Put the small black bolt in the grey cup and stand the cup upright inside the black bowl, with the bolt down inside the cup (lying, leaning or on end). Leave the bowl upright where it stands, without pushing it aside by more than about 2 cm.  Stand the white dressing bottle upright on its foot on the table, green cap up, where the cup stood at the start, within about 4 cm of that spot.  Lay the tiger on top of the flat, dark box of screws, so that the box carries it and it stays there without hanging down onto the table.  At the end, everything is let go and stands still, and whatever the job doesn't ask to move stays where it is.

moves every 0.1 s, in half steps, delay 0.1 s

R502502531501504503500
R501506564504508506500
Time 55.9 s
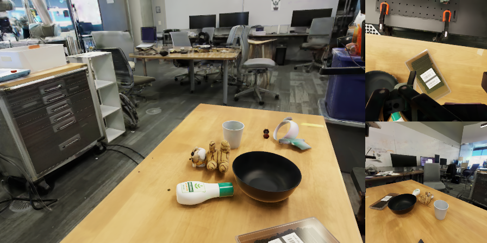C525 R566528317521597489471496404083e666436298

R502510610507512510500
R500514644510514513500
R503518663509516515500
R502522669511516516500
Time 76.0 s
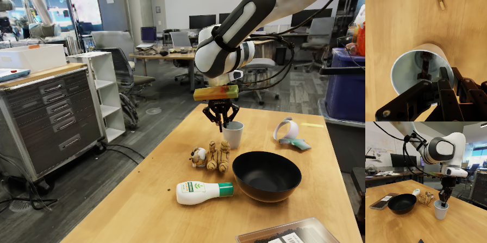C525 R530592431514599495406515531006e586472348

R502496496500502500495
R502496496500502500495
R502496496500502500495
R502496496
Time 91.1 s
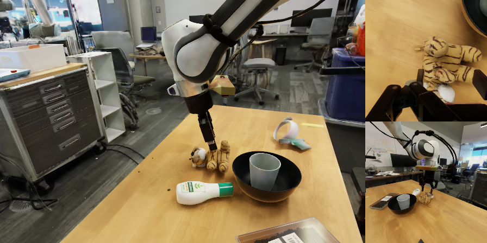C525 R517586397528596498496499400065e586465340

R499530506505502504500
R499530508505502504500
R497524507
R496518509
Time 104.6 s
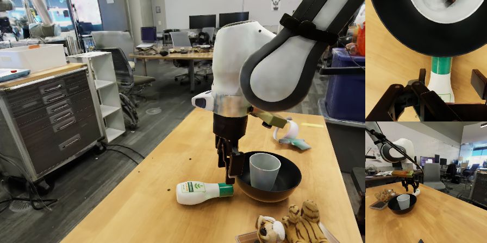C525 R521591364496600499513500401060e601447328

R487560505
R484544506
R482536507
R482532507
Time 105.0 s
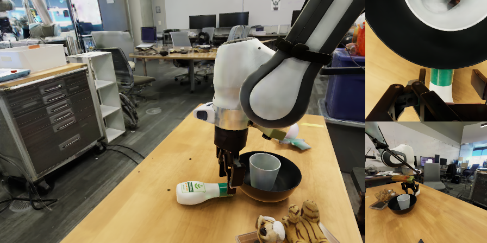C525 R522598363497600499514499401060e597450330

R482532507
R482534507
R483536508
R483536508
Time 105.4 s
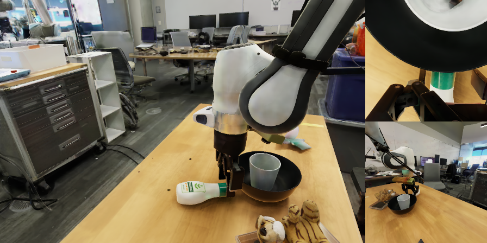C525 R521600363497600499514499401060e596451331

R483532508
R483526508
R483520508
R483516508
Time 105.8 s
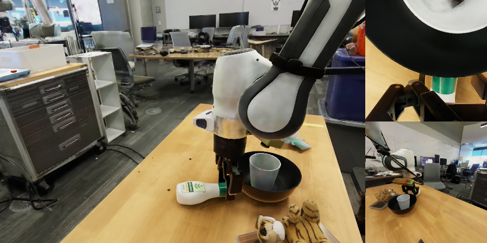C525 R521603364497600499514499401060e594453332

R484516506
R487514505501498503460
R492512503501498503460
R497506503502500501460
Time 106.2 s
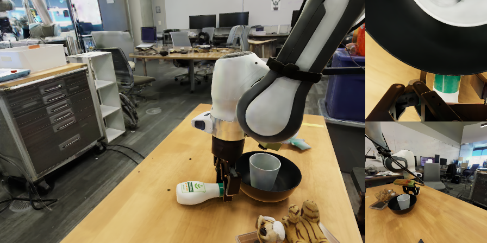C525 R520604364495600500515500401053e593454332

R499502502500500500460
R500498500500500500461
R502496501500500500467
R503498499500500500468
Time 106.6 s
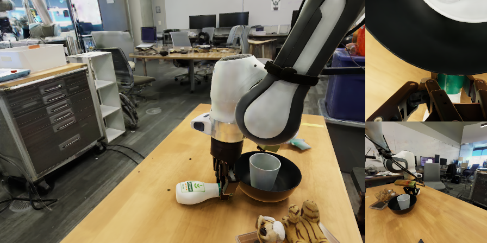C525 R519605364495600500515501401033e592455333

R503498499500500500468
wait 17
R495474498
R487450499
R482426496
R481412494
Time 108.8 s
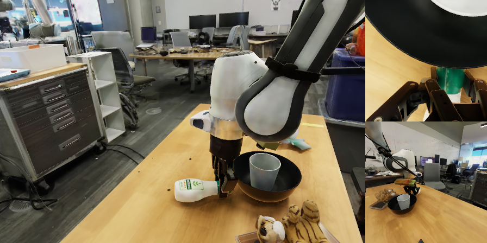C525 R518602365493600500515501401033e594453332

R484398502503498488490
R484392511506498481490
R497402538515494465490
R508416562523490453490
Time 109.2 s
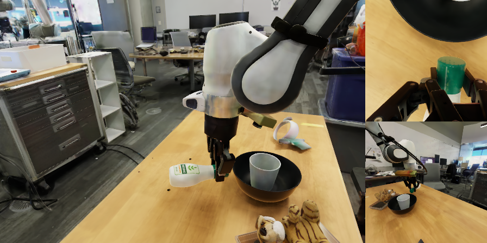C525 R516588365498600502519503402033e599448328

R522440588530486441490
R530460607536484433490
R531476618538482427490
R527490623542482424490
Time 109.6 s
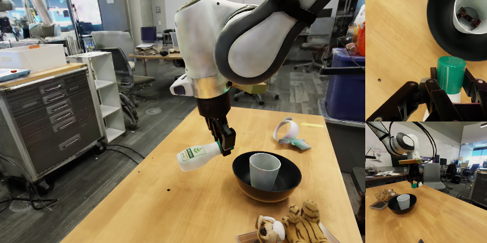C525 R522576377524596517531509405033e598448326

R523496626543482423490
R522496625545480423490
R519494626545478422490
R520488624543476421490
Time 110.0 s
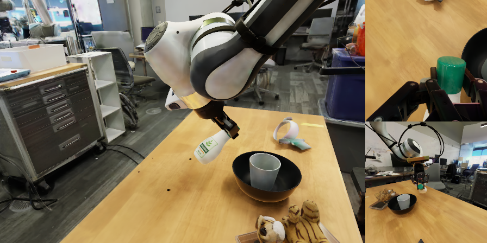C525 R530574394553575539546514412033e586458327

R520484624543476421490
R519480622543476421490
R518478617545476423490
R516476612544476425490
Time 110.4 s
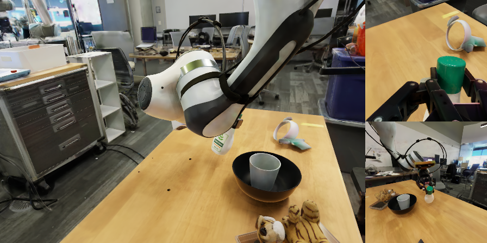C525 R538572413569542560562509422033e575472327

R508476591539480436490
R499476572534484447490
R487476540524490465490
R479476517518494479490
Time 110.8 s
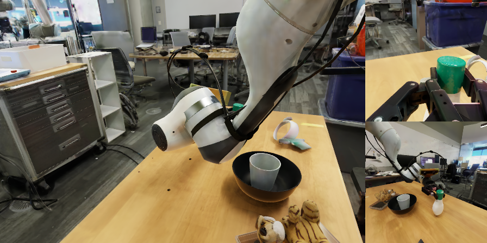C525 R543572428569511571572500430033e569485327

R473476501513498490490
R474476495511500494490
R476478494509500495490
R480482496509500495490
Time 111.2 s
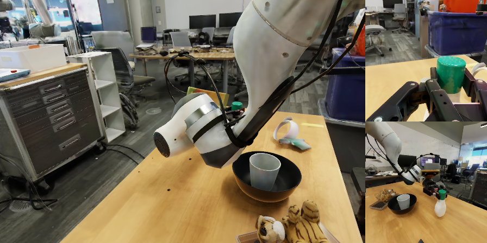C525 R543571429568506573573499432033e567488326

R485488495507500494490
R491496496506500496490
R496502498
hold
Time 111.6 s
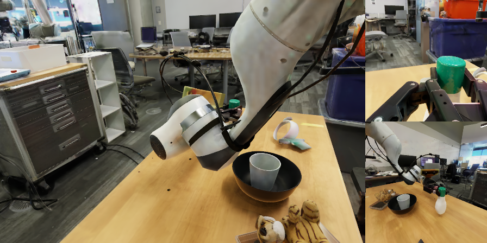C525 R540568429568501573573499432033e566490325

hold
hold
R503500499
R503500497
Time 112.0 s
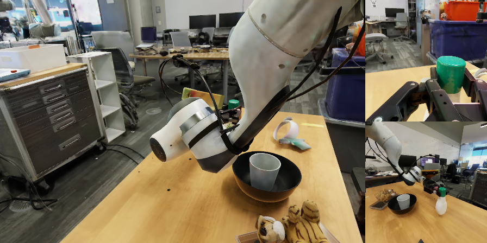C525 R540569429568500573573500432033e566491325

R503502497
R503500497
hold
hold
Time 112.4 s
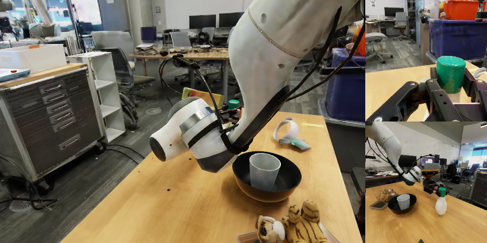C525 R540569429568500573573500432033e566491325

hold
R503508499
R503518499
R503518499
R502524501
R500528500
R499534502
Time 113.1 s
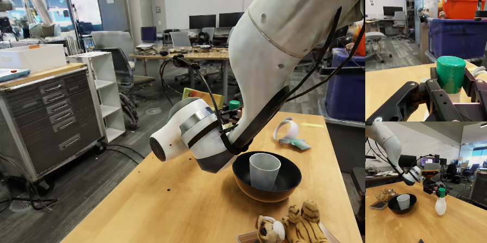C525 R541570428569501573573500431033e566492325

R499536502
R497538503
R494538504
R493532506
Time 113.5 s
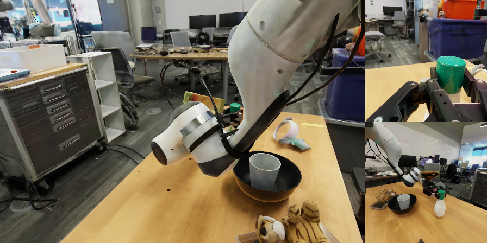C525 R541572428569500573572498431033e565493325

R493528506
R493522506
R493520506
R494520504
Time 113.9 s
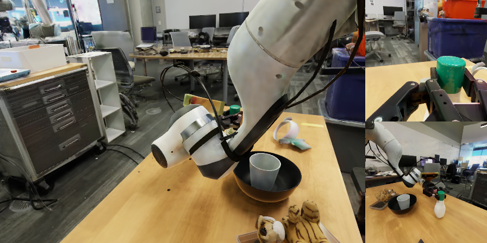C525 R541573428569500573573498431033e565494325

R496520505500500504528
R496518505500500504528
R498512505501498503528
R497506503501498503521
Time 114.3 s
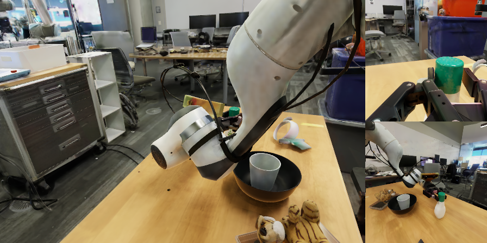C525 R541575428569501572572499431044e565495326

R497504501500498500512
hold
hold
hold
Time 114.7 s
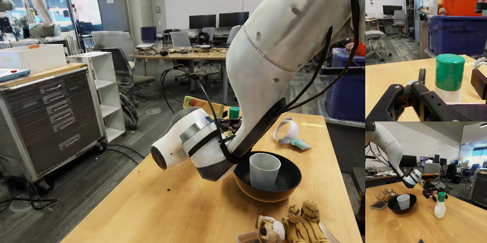C525 R541576428569501573573500431061e565496326

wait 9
R487492485
R472486470
R451478448
R437468431
R441466426
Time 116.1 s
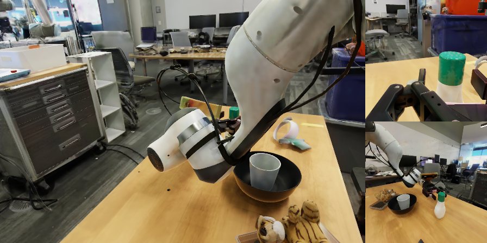C525 R536575426567502574574500433061e565496324

R451470433501506498500
R475480452500508500500
R493490471498510499500
R504496482499510497500
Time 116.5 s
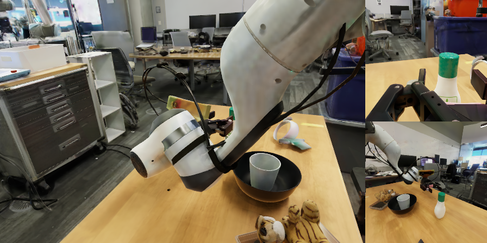C525 R528572418565502576576501435061e564496321

R508498486499510497500
R507498488499508497500
R507498488499508497500
R504498491500506500500
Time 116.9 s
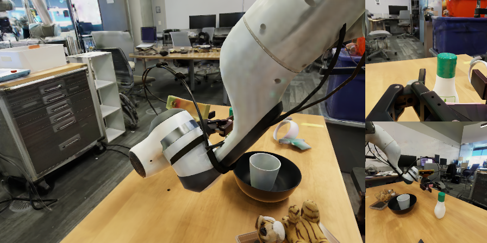C525 R528571417567502575575500433061e564496321

R501500492
R500500496
hold
hold
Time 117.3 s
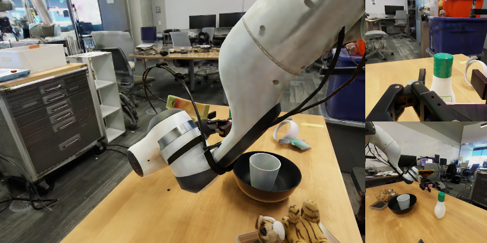C525 R529571416568502573573500432061e564497321

hold
hold
hold
hold
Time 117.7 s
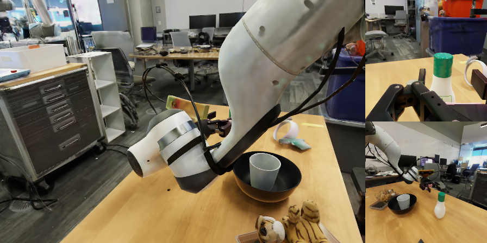C525 R529571416568502573573500432061e563497321

hold
hold
hold
hold
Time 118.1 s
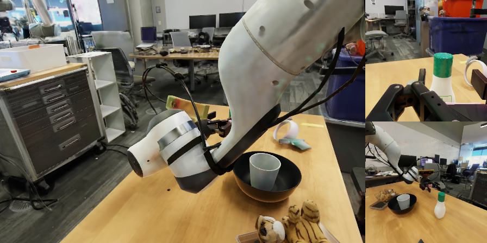C525 R529571416568502573573500432061e563497321

hold
hold
hold
hold
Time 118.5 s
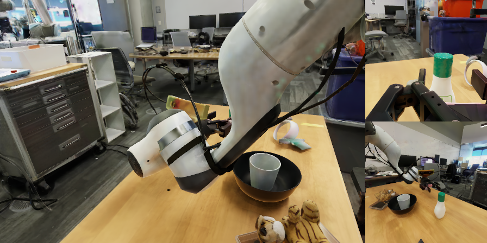C525 R529571416568502573573500432061e563497321

done
